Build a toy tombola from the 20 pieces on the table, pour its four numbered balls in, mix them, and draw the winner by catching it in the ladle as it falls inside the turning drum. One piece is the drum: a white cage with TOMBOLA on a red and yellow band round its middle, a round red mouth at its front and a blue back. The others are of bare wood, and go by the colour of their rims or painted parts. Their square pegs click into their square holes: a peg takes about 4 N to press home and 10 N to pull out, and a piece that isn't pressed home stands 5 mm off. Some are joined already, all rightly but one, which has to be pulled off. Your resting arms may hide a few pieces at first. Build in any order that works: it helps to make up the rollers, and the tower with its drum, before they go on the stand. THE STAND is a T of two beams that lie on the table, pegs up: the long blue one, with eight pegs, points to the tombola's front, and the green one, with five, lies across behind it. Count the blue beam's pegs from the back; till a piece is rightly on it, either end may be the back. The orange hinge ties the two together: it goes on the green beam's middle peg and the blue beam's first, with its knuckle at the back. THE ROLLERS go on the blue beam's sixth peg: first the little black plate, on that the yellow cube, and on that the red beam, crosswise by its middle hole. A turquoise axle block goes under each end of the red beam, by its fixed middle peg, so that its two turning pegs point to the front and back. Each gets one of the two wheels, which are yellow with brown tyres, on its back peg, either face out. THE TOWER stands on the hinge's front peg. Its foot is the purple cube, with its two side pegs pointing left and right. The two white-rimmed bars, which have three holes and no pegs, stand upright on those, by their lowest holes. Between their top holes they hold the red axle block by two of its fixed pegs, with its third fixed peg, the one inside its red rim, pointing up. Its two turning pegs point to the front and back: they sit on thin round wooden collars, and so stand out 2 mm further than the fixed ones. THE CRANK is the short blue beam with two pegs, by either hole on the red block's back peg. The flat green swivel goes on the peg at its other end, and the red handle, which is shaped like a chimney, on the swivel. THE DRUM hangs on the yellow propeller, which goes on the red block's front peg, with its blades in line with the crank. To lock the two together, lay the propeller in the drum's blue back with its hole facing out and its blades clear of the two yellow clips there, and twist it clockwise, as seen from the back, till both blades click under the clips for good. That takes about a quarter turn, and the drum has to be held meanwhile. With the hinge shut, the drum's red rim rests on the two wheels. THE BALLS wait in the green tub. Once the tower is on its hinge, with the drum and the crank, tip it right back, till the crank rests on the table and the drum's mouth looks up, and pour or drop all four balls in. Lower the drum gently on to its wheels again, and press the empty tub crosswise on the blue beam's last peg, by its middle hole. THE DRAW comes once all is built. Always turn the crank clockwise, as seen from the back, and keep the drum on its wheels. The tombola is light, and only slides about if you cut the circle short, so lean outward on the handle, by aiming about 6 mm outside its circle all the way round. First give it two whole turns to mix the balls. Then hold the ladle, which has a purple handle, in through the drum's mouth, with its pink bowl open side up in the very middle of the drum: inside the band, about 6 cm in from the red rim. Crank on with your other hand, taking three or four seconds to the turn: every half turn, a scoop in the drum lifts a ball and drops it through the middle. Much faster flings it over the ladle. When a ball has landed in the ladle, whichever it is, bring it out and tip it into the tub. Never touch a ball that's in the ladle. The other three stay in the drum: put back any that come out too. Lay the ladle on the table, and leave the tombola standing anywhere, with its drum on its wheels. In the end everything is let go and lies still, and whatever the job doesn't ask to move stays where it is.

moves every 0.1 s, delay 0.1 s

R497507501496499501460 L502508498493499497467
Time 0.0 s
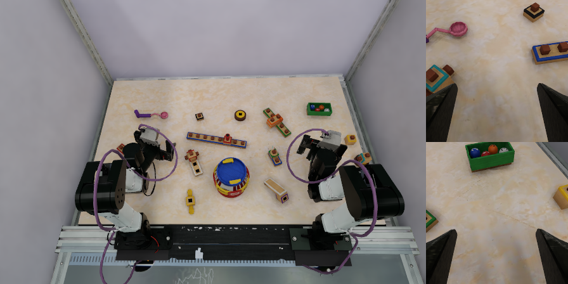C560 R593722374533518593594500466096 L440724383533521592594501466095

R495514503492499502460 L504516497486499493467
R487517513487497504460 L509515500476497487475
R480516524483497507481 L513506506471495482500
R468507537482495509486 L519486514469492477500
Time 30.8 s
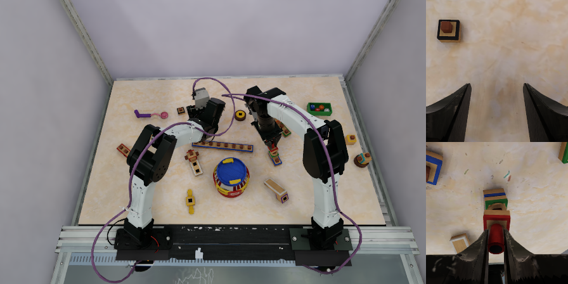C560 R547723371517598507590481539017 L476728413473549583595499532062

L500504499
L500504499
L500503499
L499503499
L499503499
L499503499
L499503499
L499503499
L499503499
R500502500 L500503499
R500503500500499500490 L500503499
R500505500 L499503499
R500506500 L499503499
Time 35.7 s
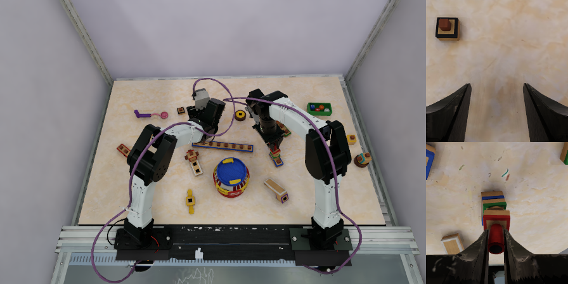C560 R549725370517598507587481545017 L477729413473550583595499531062

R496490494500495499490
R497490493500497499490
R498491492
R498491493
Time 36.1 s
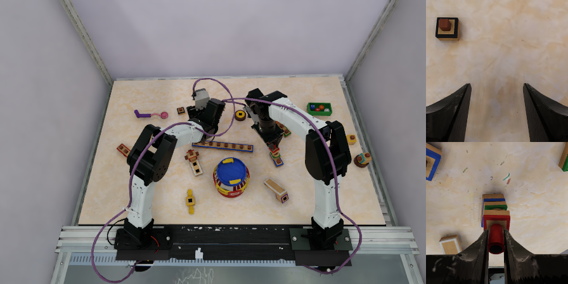C560 R548724371516598509585481549017 L477729413473550583595499531062

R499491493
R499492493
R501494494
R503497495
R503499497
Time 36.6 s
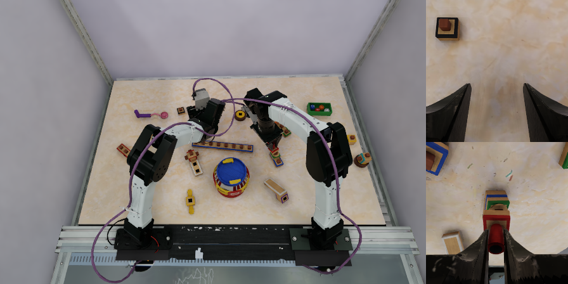C560 R547722370516598510585481550017 L477729413473550583595499531062

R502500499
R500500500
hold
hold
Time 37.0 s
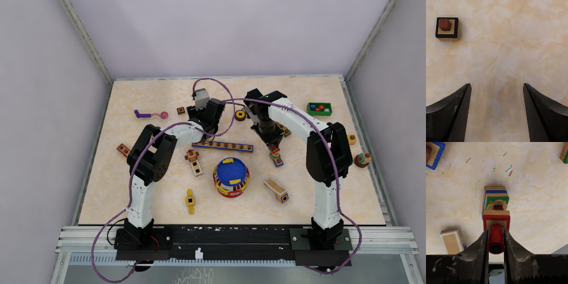C560 R548722369517598508584481550017 L477729413473550583595499531062

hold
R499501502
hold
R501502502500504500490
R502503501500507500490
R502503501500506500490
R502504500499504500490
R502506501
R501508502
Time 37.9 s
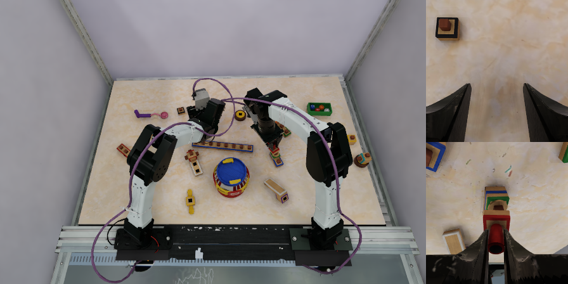C560 R548722369517598509586481548017 L477729413473550583595499531062

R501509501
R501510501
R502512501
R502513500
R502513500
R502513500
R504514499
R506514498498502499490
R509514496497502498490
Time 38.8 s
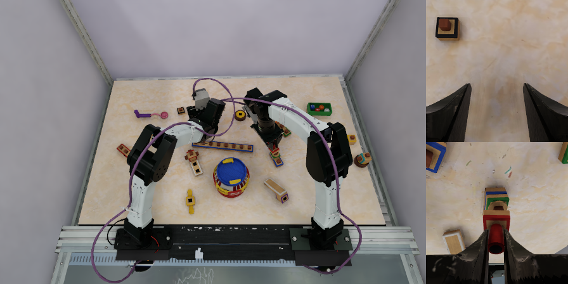C560 R548722370517598509586481548017 L477729413473550583595499531062

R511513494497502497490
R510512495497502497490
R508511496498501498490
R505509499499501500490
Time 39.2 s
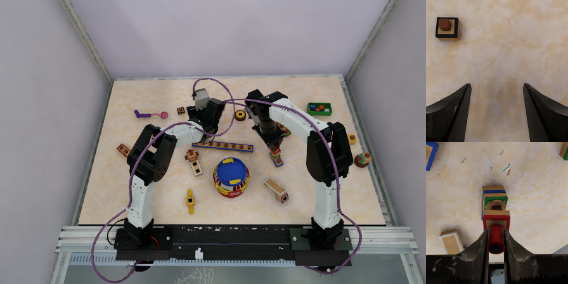C560 R549723369518598508586480547017 L477729413473550583595499531062

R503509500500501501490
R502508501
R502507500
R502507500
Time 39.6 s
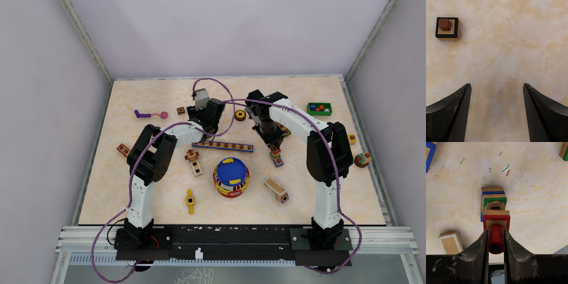C560 R549724369518598508586480547017 L477729413473550583595499531062

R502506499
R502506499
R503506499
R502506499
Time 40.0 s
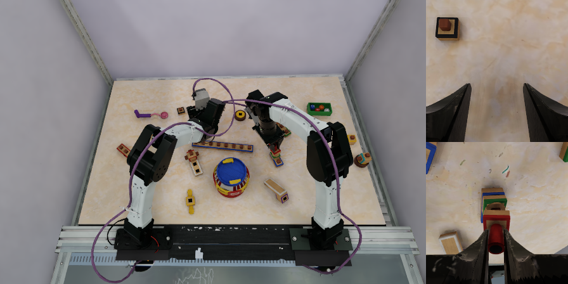C560 R549724369518598508586480547017 L477729413473550583595499531062

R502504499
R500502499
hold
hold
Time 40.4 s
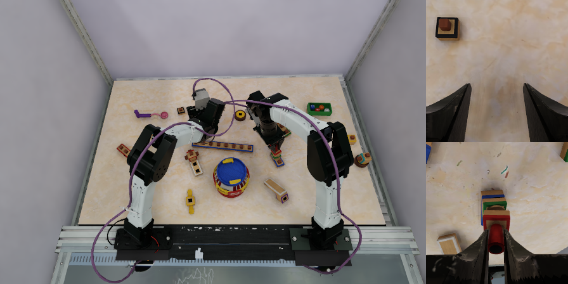C560 R550725369519598508586480546017 L477729413473550583595499531062

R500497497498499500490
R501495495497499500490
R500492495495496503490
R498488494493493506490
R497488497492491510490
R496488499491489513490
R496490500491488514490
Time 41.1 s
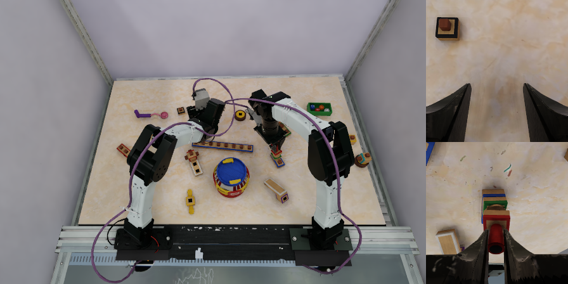C560 R551724369512599503585488552017 L477729413473550583595499531062

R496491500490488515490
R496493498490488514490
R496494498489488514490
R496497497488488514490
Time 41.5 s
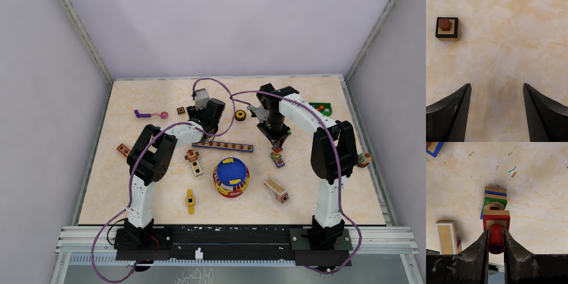C560 R551722370499600498581502559017 L477729413473550582595499531062

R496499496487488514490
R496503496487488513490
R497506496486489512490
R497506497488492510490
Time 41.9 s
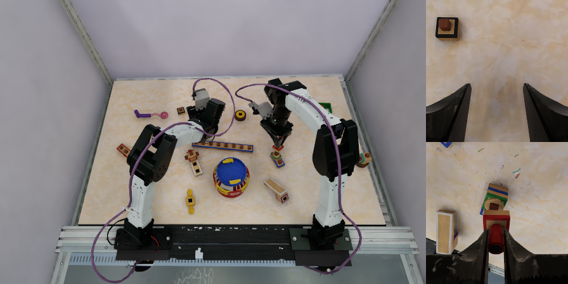C560 R552721371488599491574515566017 L477729413473550582595499531062

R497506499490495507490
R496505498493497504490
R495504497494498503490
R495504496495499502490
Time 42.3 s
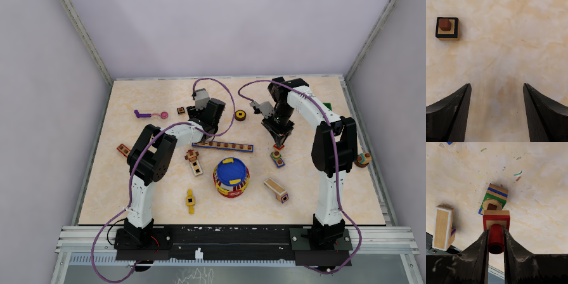C560 R553721372485598488571520567017 L477729413473550582595499531062

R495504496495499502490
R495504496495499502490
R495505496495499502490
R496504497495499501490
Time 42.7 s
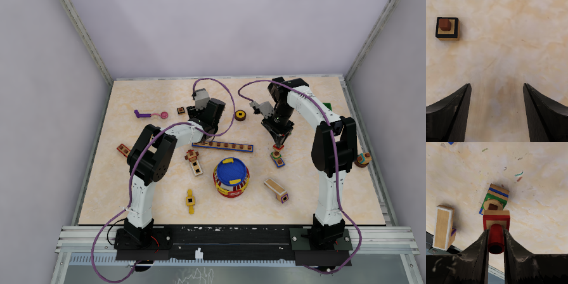C560 R552721372484598486571521567017 L477729413473550582595499531062

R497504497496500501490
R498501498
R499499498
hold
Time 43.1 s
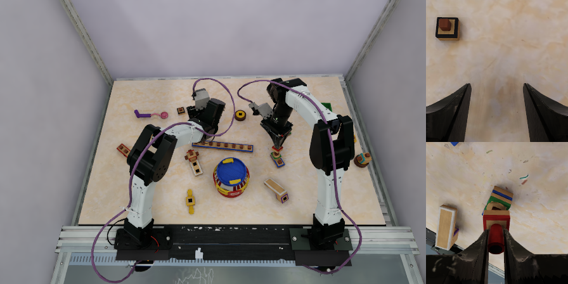C560 R552722371483597483571524566017 L477729413473550582595499531062

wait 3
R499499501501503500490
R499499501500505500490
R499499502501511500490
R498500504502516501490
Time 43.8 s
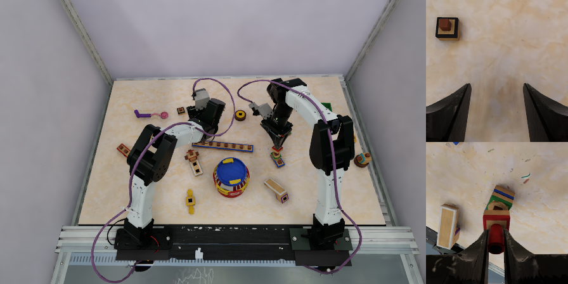C560 R551722371483597482571525566017 L477729413473550582595499531062

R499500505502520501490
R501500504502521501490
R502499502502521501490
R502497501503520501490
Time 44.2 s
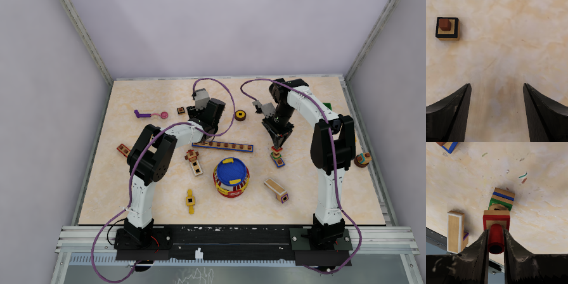C560 R552723371481597483580525554017 L477729413473550582595499531062

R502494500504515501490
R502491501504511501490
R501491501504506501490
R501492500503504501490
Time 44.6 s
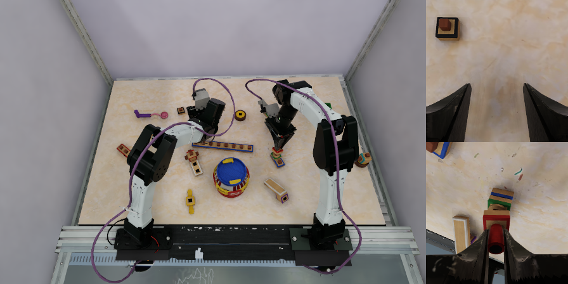C560 R552724370479597485587525543017 L477729413473550582595499531062

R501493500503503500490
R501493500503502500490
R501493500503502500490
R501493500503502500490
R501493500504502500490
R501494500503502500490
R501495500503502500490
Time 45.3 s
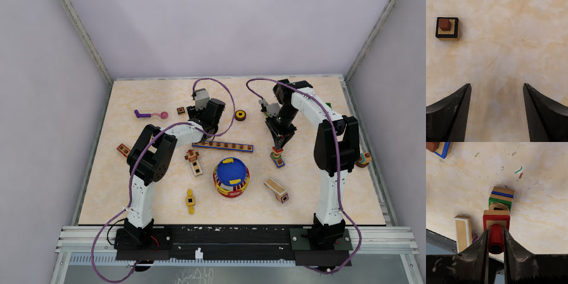C560 R552723370479597486587525542017 L477729413473550582595499531062

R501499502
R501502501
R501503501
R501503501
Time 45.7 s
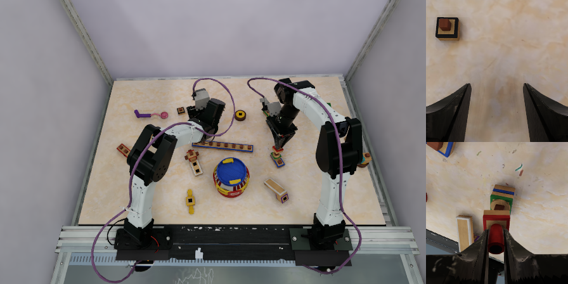C560 R552722370478597489588524541017 L477729413473550582595499531062

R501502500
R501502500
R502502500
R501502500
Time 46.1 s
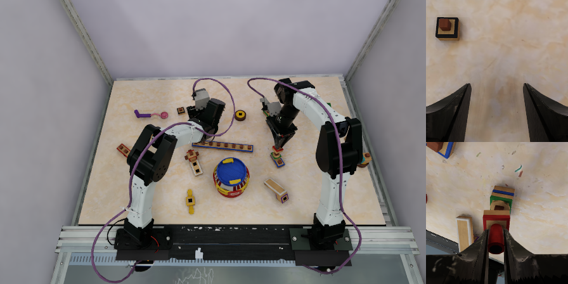C560 R552722370478597489588524541017 L477729413473550582595499531062

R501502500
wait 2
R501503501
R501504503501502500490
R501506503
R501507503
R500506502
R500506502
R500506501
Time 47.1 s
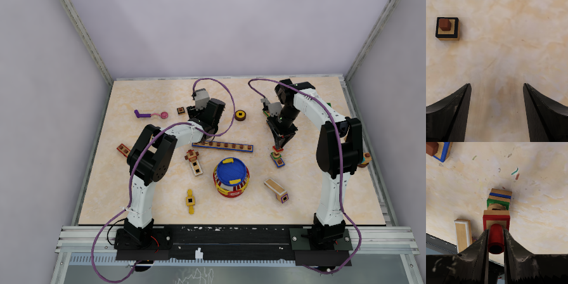C560 R553723371478597490588524540017 L477729413473550582595499531062

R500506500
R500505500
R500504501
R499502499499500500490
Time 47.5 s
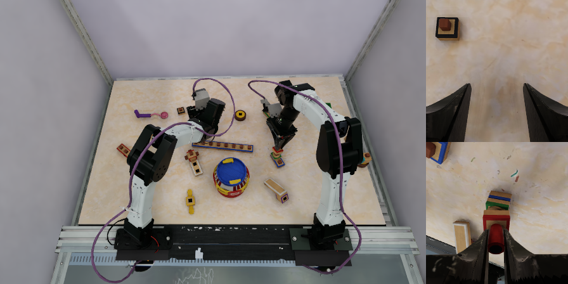C560 R553725371478597490588524540017 L477729413473550582595499531062

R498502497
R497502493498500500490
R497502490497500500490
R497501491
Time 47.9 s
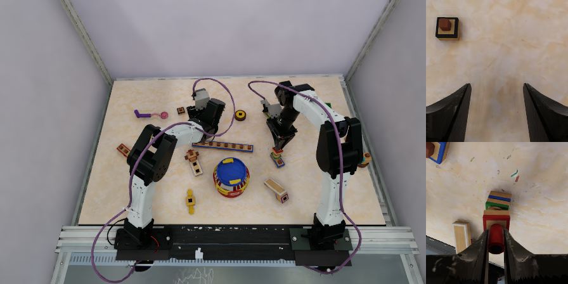C560 R553725370478597490588524540017 L477729413473550582595499531062

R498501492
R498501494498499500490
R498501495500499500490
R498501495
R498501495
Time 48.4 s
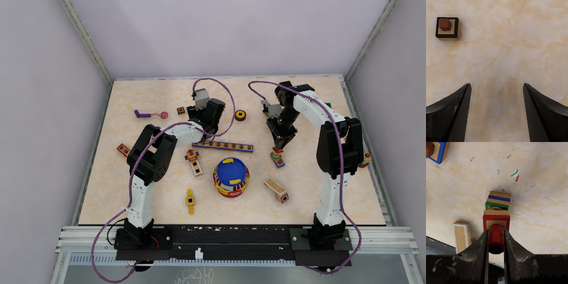C560 R553725370478597491589524540017 L477729413473550582595499531062

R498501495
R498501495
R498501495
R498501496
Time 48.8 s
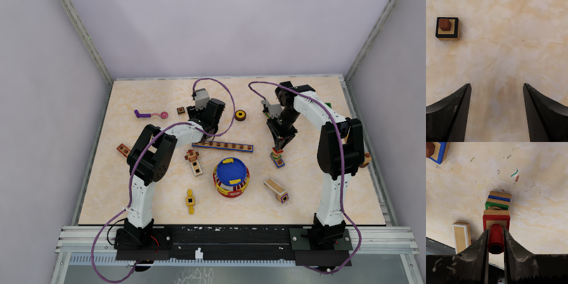C560 R553725370478597492589524540017 L477729413473550582595499531062

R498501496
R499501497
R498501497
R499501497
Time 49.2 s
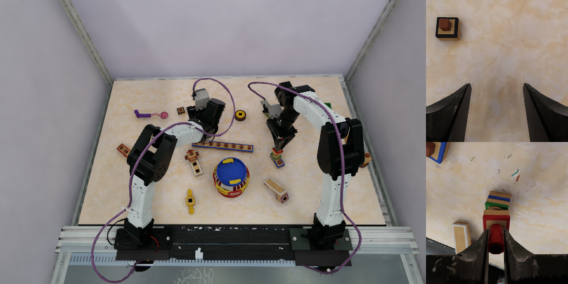C560 R553725370478597492588523541017 L477729413473550582595499531062

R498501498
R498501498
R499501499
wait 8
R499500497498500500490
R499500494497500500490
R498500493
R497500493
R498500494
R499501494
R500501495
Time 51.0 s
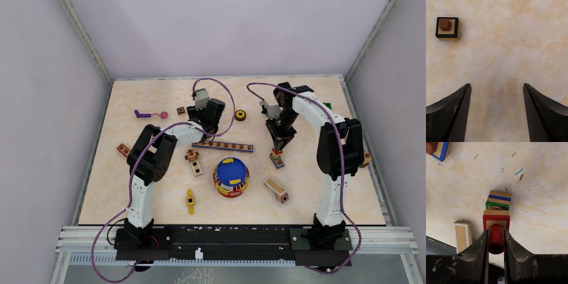C560 R552725369478597490588524541017 L477729413473550582595499531062

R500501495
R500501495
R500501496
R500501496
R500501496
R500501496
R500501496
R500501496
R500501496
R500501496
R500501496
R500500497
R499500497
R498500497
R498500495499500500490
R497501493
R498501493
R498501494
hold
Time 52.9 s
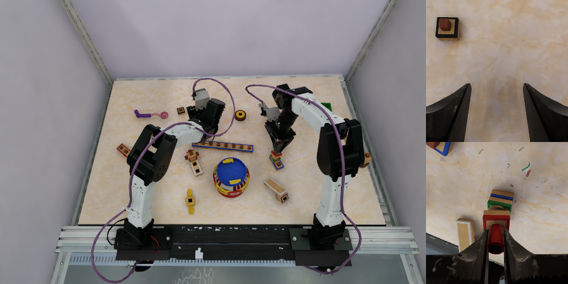C560 R551725367479597489588524541017 L477729413473550582595499531062

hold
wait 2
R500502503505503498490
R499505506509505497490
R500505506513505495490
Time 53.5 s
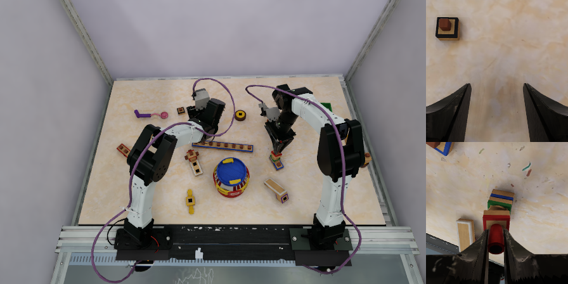C560 R551725367479597490588523541017 L477729413473550582595499531062

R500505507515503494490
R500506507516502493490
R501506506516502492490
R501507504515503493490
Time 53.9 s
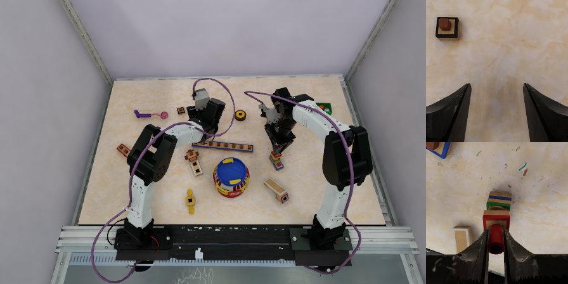C560 R551725366484599505590512543017 L477729413473550582595499531062

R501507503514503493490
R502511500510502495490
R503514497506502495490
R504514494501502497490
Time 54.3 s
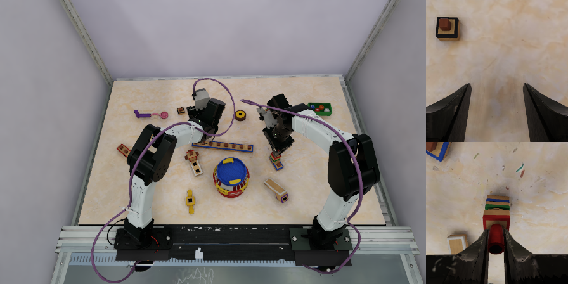C560 R551727364488598515590504544017 L477729413473550582595499531062

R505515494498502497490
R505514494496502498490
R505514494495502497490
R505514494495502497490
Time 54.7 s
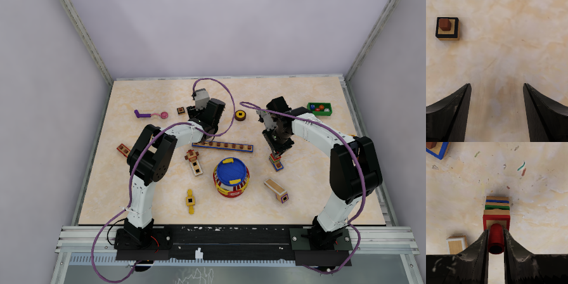C560 R550727364489598518590502544017 L477729413473550582595499531062

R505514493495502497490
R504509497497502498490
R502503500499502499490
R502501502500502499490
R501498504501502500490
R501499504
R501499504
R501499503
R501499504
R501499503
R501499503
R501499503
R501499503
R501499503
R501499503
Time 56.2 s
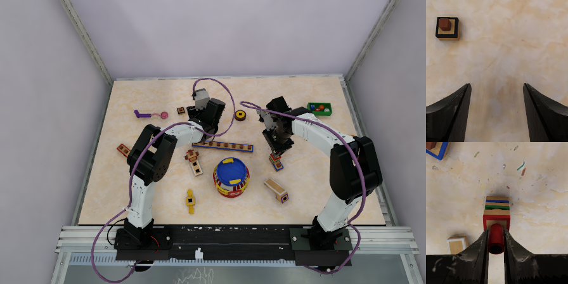C560 R550727364489598518590502543017 L477729413473550582595499531062

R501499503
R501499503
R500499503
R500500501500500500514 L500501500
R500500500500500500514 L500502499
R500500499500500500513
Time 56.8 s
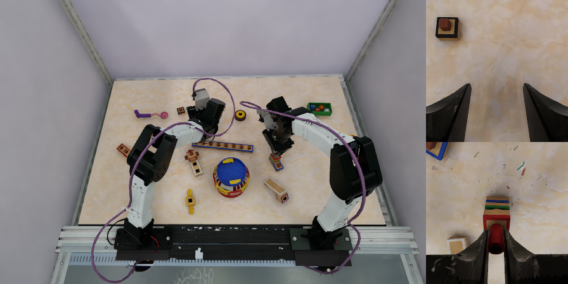C560 R550727364489598518590502543023 L477729413473550582595499531062

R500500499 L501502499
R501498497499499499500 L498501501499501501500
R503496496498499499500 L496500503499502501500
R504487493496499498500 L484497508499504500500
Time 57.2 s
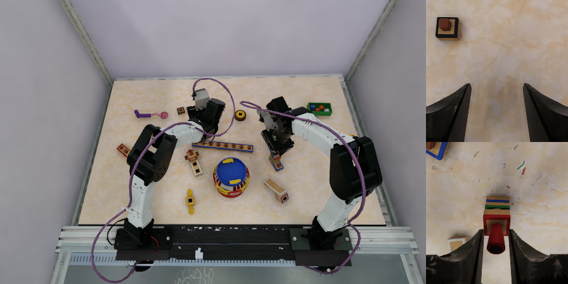C560 R551727363490598517591502542030 L477729413473550582595499531062

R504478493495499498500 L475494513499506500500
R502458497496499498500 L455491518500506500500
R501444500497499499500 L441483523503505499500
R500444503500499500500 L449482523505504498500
